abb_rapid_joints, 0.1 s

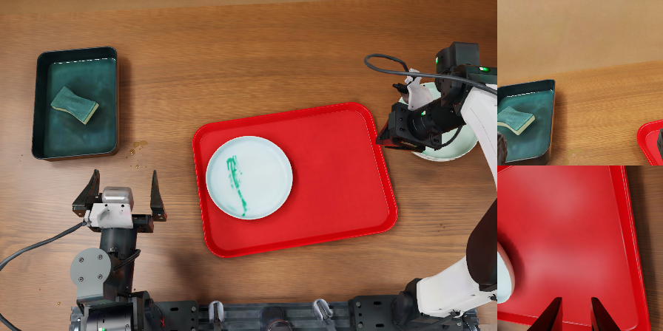R joints -7 102 75 -64 -23 2, 322 -226 120, 4 38 -92, -15 -91 -39, 20. L joints 6 1 0 -5 8 7, 242 258 185, 100 -2 -9, -3 -100 -9, 97. Camera 41 43 888, 30 0 -95, -3 -100 -1
T_ROB_R: MoveAbsJ [-7.2,101.5,74.9,-63.9,-23.0,1.7], vmax, fine, tool0;
T_ROB_R: g_MoveTo 19.8;
T_ROB_L: MoveAbsJ [5.8,0.7,0.5,-5.2,7.7,6.7], vmax, fine, tool0;
T_ROB_L: g_MoveTo 96.6;

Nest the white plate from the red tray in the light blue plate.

T_ROB_R: MoveAbsJ [0.2,98.0,72.0,-62.0,-23.5,6.6], vmax, fine, tool0;
T_ROB_R: g_MoveTo 21.2;
